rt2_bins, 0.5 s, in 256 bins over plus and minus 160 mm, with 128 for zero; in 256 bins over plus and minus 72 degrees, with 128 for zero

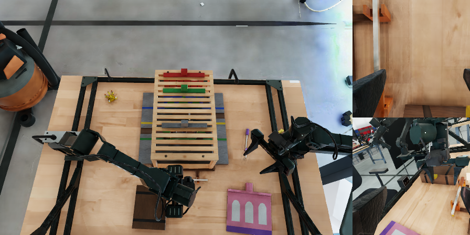R -89 -256 217, -54 84 -10, 82 49 -29, 80. L -176 1 53, 1 -30 -95, -100 0 -1, 80. Camera -297 12 1047, 41 1 -91, 2 -100 0

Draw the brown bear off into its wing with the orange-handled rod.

0 128 128 128 128 128 128 0 147 123 121 154 128 124 184
